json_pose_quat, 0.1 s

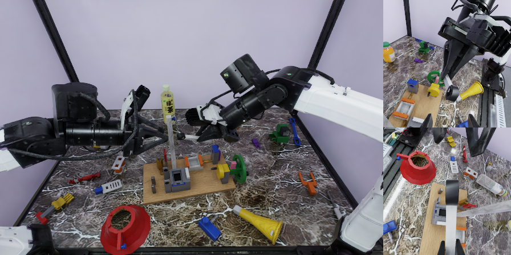R 213 -26 289, 4 73 -69, 92 25 31, 9. L 182 71 329, 28 -91 -30, -92 -34 20, 37. Camera -171 -6 653, 76 1 -65, 0 -100 -1
{"right": {"position": [0.213, -0.026, 0.289], "rotation": [0.203, -0.510, -0.764, -0.341], "gripper": 0.009}, "left": {"position": [0.182, 0.071, 0.329], "rotation": [0.401, 0.693, -0.410, 0.436], "gripper": 0.037}}

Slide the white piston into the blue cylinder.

{"right": {"rotation": [0.203, -0.510, -0.764, -0.340], "gripper": 0.000}, "left": {"position": [0.183, 0.071, 0.328], "rotation": [0.427, 0.771, -0.340, 0.329]}}
